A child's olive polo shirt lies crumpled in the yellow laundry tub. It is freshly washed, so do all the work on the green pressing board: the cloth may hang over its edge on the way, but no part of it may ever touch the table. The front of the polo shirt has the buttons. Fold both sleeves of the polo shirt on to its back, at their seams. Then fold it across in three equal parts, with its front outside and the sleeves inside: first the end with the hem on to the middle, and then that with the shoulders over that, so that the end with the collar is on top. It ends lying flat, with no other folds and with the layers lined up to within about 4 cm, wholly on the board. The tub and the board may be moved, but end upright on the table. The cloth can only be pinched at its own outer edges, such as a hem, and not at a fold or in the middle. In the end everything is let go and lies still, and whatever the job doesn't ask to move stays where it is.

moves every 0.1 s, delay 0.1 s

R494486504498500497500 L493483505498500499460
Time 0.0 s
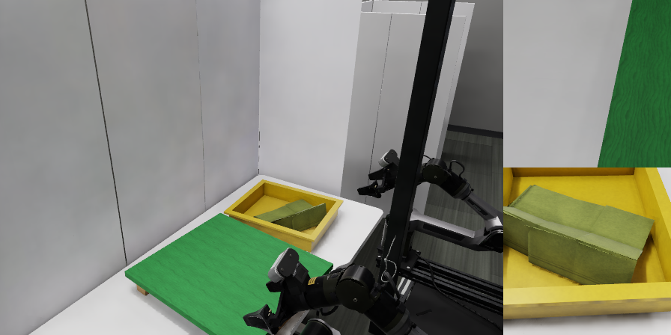C525 R593654548427547550554495584100 L503654413424554537545502589100

R488471508495501495500 L486465509497501497460
R480462513493501493500 L476452516496502497461
R475460517493501493500 L470448520497502498480
R465462524492501491500 L461450526496502498493
R456463529491502490500 L454451530496503498500
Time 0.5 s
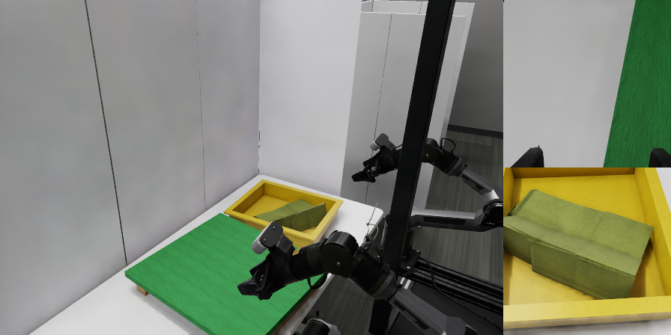C525 R586641553432557546554498584100 L494638418429562533546504589046

R456472529493502491500 L464462537498508498500
R461482526494501492500 L477473542501512498500
R471489520496501494500 L489483538502512498500
R472493519497500495500 L494486539502512498500
R470495519497500495500 L496486542503513498500
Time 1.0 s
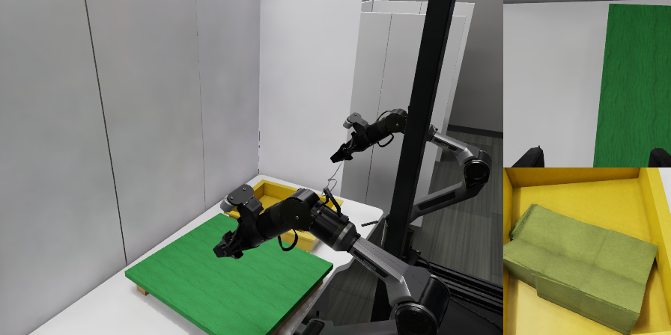C525 R572633562439567541556500583100 L485629431436566539556505583046

R469497519496500494500 L496486543503514498500
R467499520496500495500 L498487544502514499500
R466501520496501495500 L502488547502515499500
R467503519496501495500 L504489545502514498500
R476502514498501496500 L502491532503509499500
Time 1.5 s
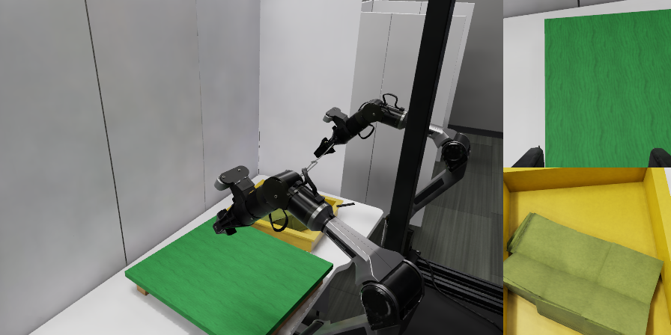C525 R559632569444574538556500583100 L484626448448569550571502570046

R480504512498500497500 L501493519503505500500
R482504511498500497500 L501494511503503501500
R482504512499500497500 L500494507502502501500
R484505510 L500493507502502501500
R486504508499500498500 L500494506502502501500
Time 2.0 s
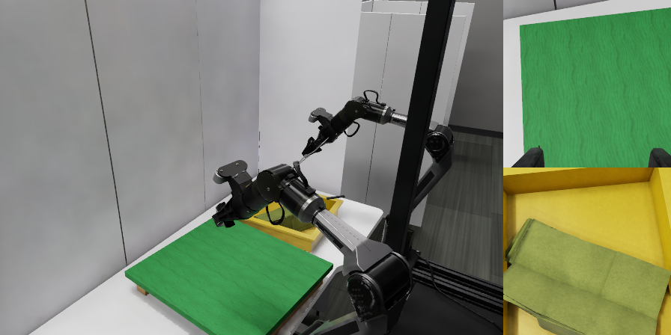C525 R550636574448578535556500583100 L484626453452570553574500567046

R488502508 L501494505
R489501507500500499500 L501496504
R489502507500500498500 L500497503
R489502507 L500498502
R490502506499501499500
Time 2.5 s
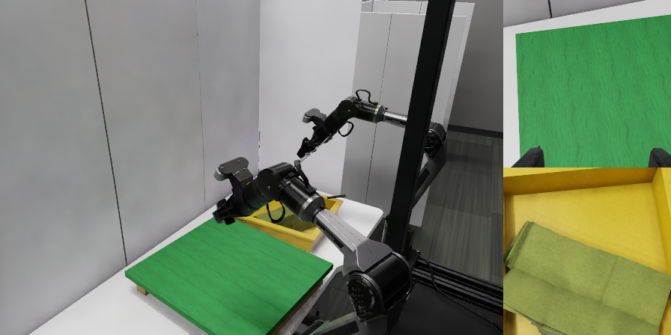C525 R547637576450579534556500583100 L485624454452568555575500566046

R493501505
R496500504
R497500503
R498501502
R498501502
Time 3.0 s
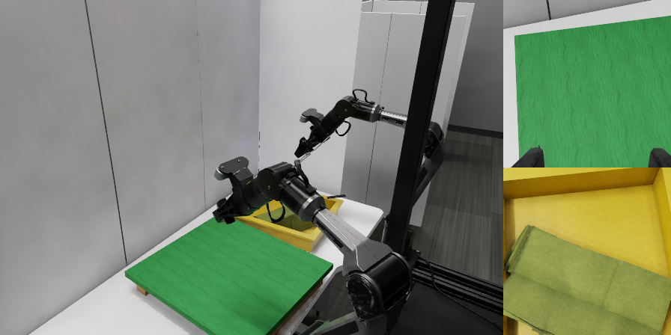C525 R545637577450580534557501582100 L485624454452568555575500566046

R498501502
R498501502
hold
hold
hold
hold
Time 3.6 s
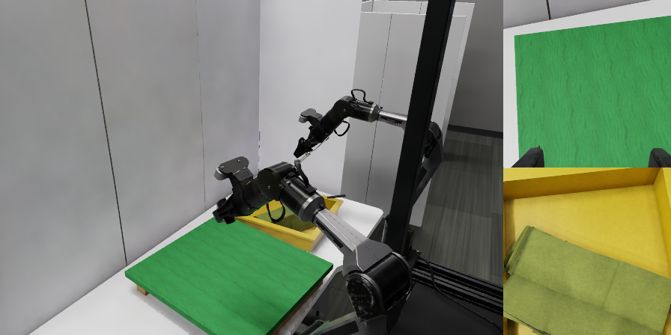C525 R545637578450580533557501582100 L485624454452568555575500566046

R490510498498502499500
R480521495495504499500
R475526494493505500500
R472529494493506501500
R471531494493507501500
R473531494493506501500
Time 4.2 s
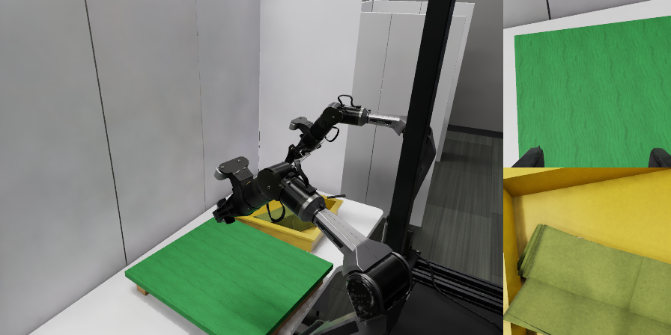C525 R536647575454584530563507578100 L485624454452568555575500566046

R475533494493507500460
R475534494493507500460
R477533494494507500460
R479535495495506499460
R480538495495505497471
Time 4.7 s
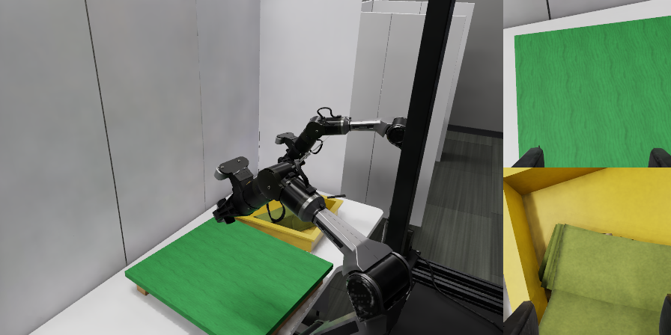C525 R526660573458587526570513570037 L485624454452568555575500566046

R482536495495504497487
R483537495495504496500
R483535496496504497500
R483532497497504498500
R487521498498503499500
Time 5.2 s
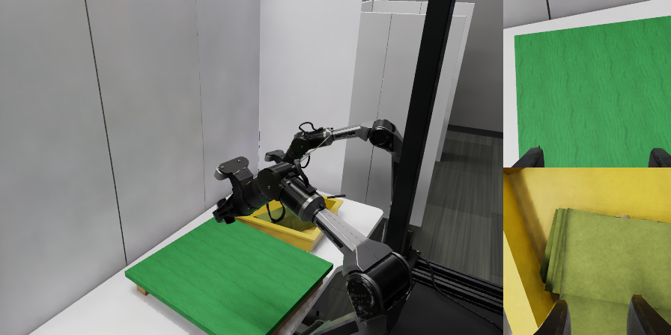C525 R520676571466591522575513564025 L485624454452568555575500566046

R489516498
R490513498499502500500
R490513498
R491512499499502500500
R492510499
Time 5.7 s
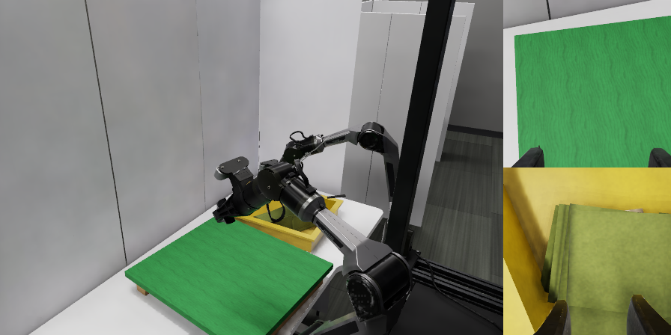C525 R517684571469593521578512561025 L485624454452568555575500566046

R493508499
R493506499500500501500
R494506499
R494506499500501501500
R495505499
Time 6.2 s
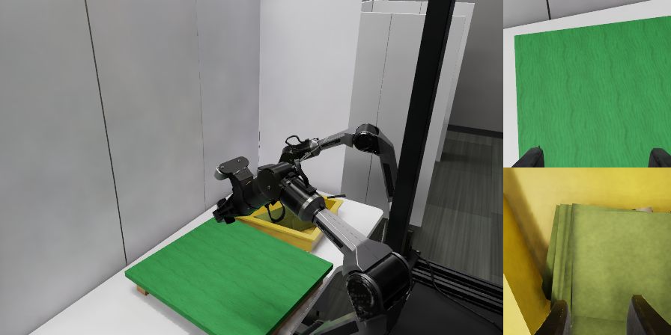C525 R515688570471593520579512560025 L485624454452568555575500566046

R495502499
R496500500
R497499500
R497498500
R498498500
R498498500
R498499500
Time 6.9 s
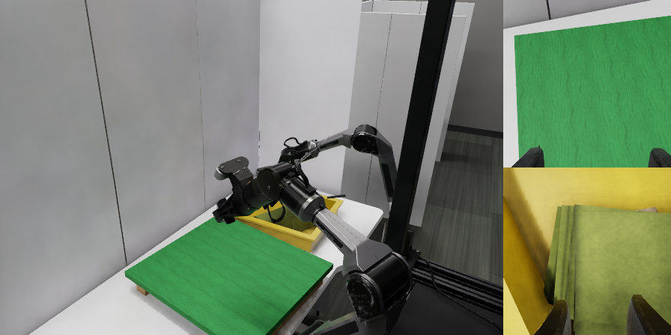C525 R514689570470593521580512559025 L485624454452568555575500566046

hold
hold
hold
hold
R496512499502501500500
R492521499503503501500
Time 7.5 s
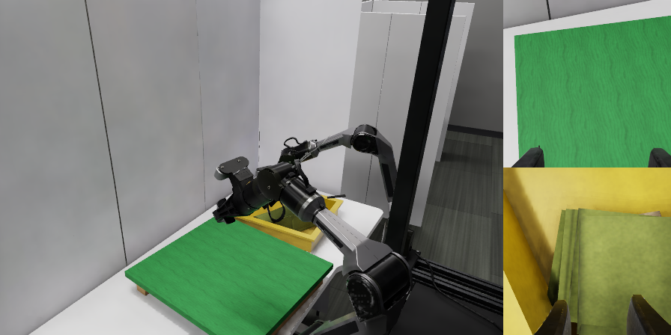C525 R513689570469593521580513559025 L485624454452568555575500566046

R491527499504504501500
R494528499504504500500
R497519500502503500500
R498515502
R499514503
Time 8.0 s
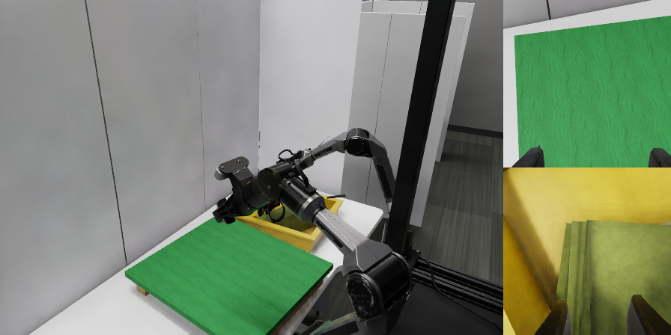C525 R510697570469591527582512556025 L485624454452568555575500566046

R499514503
R499513503
R500512504
R499510505
R499510505
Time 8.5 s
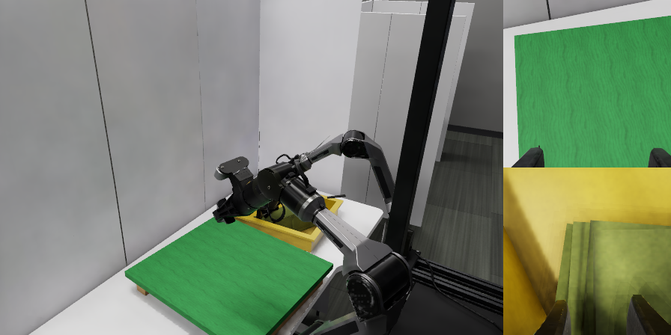C525 R509702570469591527581511557025 L485624454452568555575500566046

R499508504
R499504505
R500502505
R500501504500501500476
R501501504500501500476
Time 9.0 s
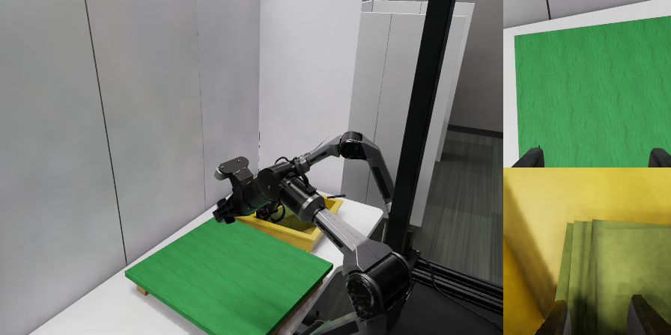C525 R508704570469591527581511557012 L485624454452568555575500566046

R501501504500501500489
R501501504500501500489
R500500502500501500489
hold
hold
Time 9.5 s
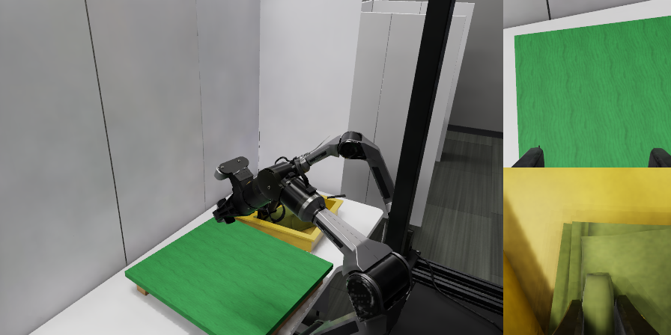C525 R508704571469591527582511556012 L485624454452568555575500566046

hold
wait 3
R504486501500499501490 L501499503505497495500
R506471503500498502490 L502498505509494490500
R507470502500498502490 L502498505509493489500
R509464502499497503490 L502498506510492487500
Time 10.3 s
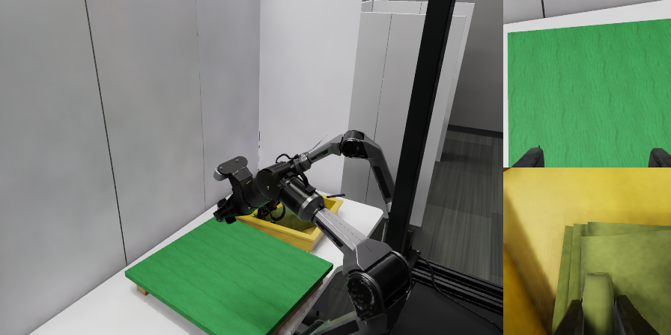C525 R509698572467590527581512557012 L485624455455568557573491568046

R510461501498497503490 L502498506511491485500
R509467500498497503490 L502499505509493487500
R510465500498497503490 L503499505509493487500
R510461500498496505490 L504499505510492485500
R509465500499497504490 L504500504508493486500
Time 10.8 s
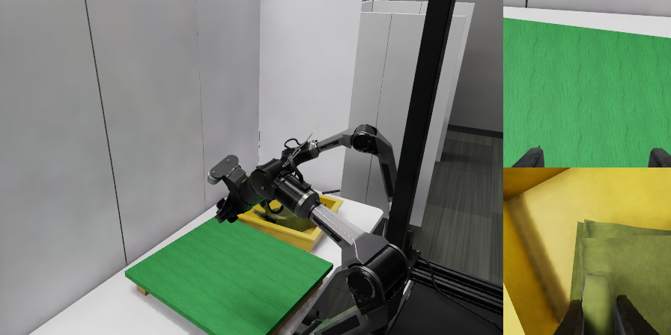C525 R512685574463590524578516560012 L485623458460568562563471572046

R509462500499496505490 L504500503508494487500
R511460500498496505490 L504500504508494487500
R511454501498495505490 L504500504508493486500
R512451501498495506490 L505500505509493485500
R512450501498494507490 L505499505509493485500
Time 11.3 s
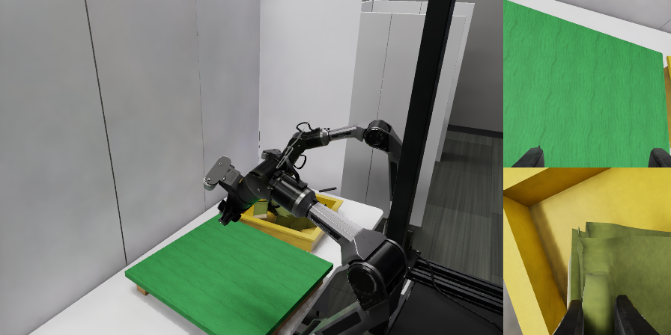C525 R516670575457588521574522563012 L486622461465566566550453573046

R513451501498494507490 L505499505509494485500
R512450498498493508490 L504499505508494484500
R511450496499492508490 L504499505508494484500
R510449495499491509490 L505499505509494485500
R509449494501491510490 L505499504509494485500
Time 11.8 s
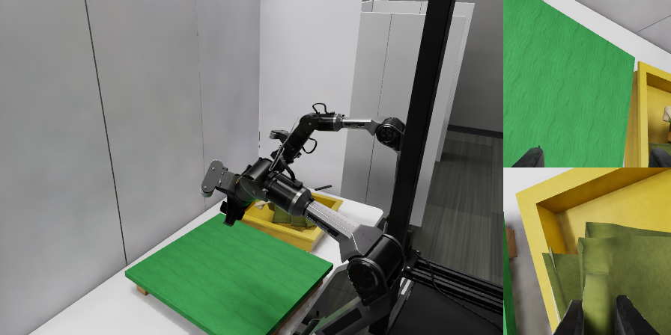C525 R521653577448584515567529568012 L487621463471564571533437570046

R508449492502492511490 L505500504508494485500
R507448490502493511490 L505501504508495484500
R506448489503493511490 L505502505508495483500
R505448487503493511490 L505503505508495483500
R505448486504492512490 L505503505508495483500
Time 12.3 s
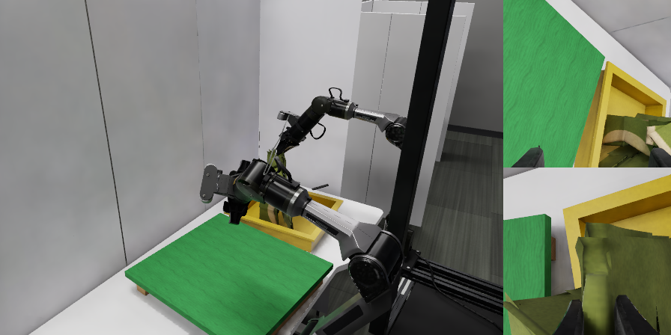C525 R523636575439578512558534574012 L488619465476560576517425564046

R503448483504491512490 L505504505507496483500
R502448481505490512490 L506503505507496483500
R502448480505490512490 L506503505507496483500
R498452474503488512490 L506503505508496482500
R495455467501486512490 L506503505508496482500
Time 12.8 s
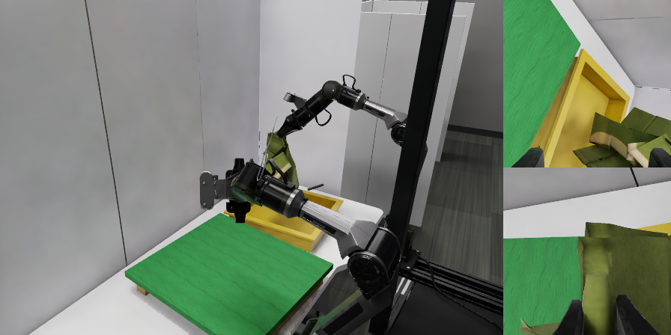C525 R523617570427568509544537582012 L489618468482554582495416554046

R493462466500487511490 L506503505507497483500
R489469461497486510490 L506502505507497482500
R486475456493486510490 L506502505508497481500
R486480459492487509490 L505503504507497483500
R483487458491486507490 L506502505507497483500
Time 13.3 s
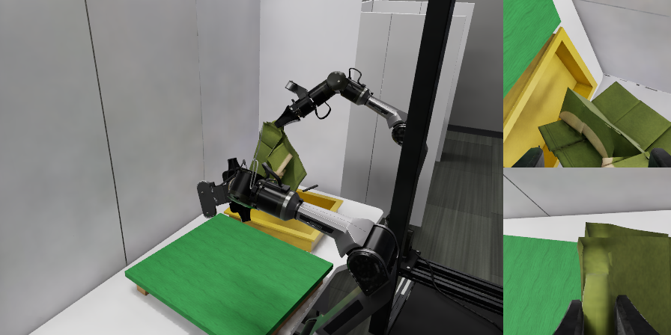C525 R519606557419558494526545585012 L490618470488548587474414544046

R480490456490486506490 L506502505507498482500
R480492458490486505490 L505502504507498483500
R480492457490486505490 L505501504507498482500
R480492455489485505490 L506501505508498482500
R482492457490486504490 L506501505507498482500
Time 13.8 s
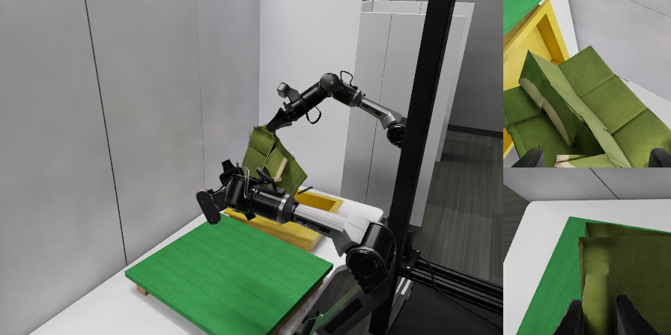C525 R512605544419553475512556582012 L491617472492542590457417535046

R484491461491488504490 L506501504507499484500
R487491466492489504490 L505501503506499486500
R489492470493491504490 L505501503505500487500
R491492474494492503490 L504502502504500489500
R493492477495493503490 L504502501503501490500
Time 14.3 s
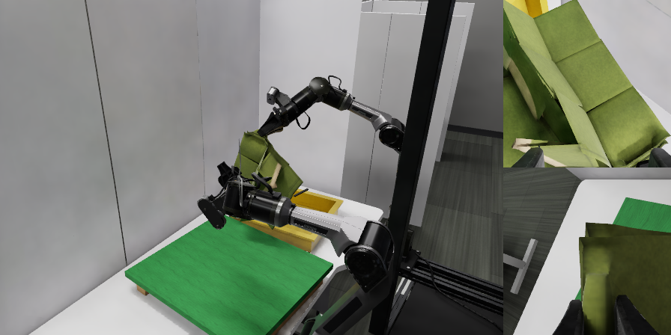C525 R505605531423548458500566576012 L492616474496535594442423526046

R495492481495494503490 L504502501502501492500
R496492483495495503490 L504502501502501493500
R498492487497496503490 L505501503505500487500
R500492490498497503490 L506500505507500481500
R501492492498497503490 L506499506509500476500
